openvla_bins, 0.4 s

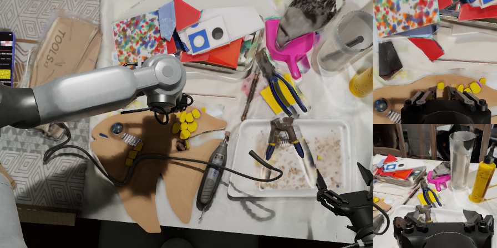R 331 96 1030, -13 -66 74, 99 -15 3, 89. L -45 -35 1221, 0 17 99, 100 0 0, 24. Camera 1230, 0 -17 -99

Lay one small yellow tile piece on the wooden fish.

128 128 128 128 128 128 255 159 125 115 128 135 166 71
